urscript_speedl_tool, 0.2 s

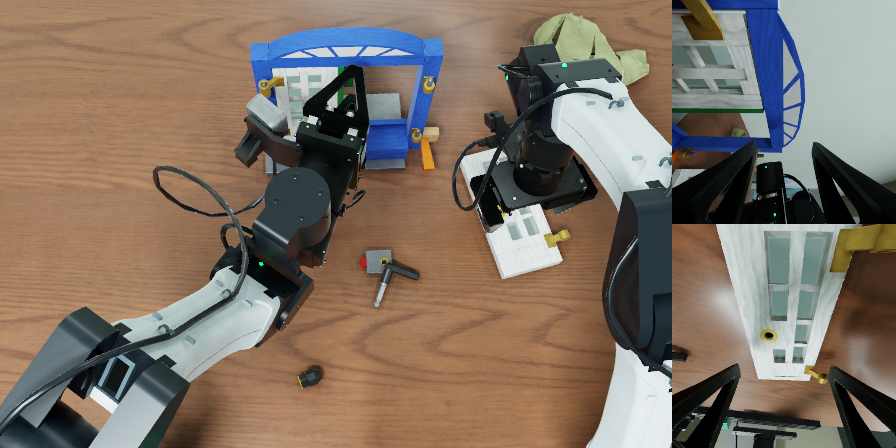R 244 848 323, 5 98 -17, 96 0 27, 90. L 18 651 389, 30 -1 95, 1 -100 -1, 56. Camera 901, 0 94 34, 100 0 0

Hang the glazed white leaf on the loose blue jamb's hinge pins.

speedl(in_tool([0.004, 0.002, -0.004, 0.02, -0.03, 0.00]), a=5) # right
rq_move(0) # right
speedl(in_tool([0.000, 0.000, 0.000, 0.00, 0.00, 0.00]), a=5) # left
rq_move(100) # left
